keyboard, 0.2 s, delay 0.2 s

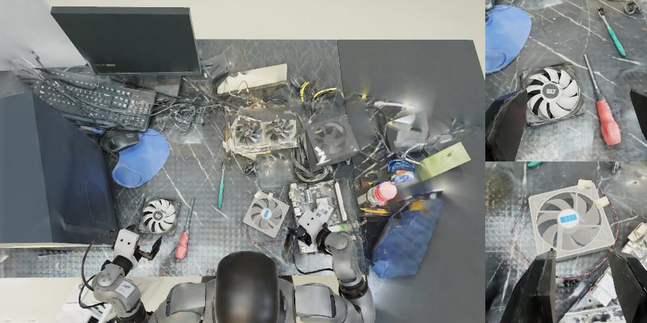R 171 952 120, -59 68 44, 64 5 77, 39. L -256 889 85, 30 59 75, 93 -2 -36, 80. Camera 1081, 1 95 32, 100 -1 0

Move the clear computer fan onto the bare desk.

R> a22 f16 s2 k1 q3 l3 x9
